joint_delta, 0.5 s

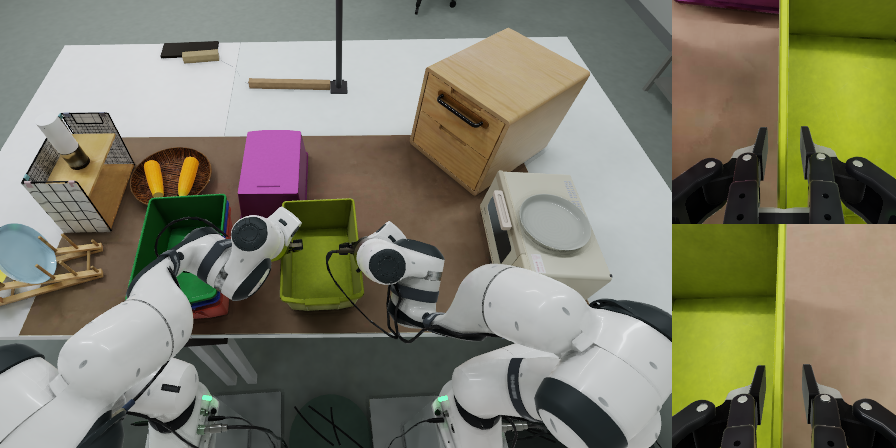R joints 14 -26 25 -161 -42 165 79, 377 -96 130, 61 11 -79, 6 -99 -9, 30. L joints -11 -31 -36 -159 -10 154 -40, 364 118 133, 42 -6 -91, 5 -99 9, 29. Camera -192 -17 1078, 56 -1 -83, -2 -100 0

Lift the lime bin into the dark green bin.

R502502502505499492506499 L500506502506500492501501
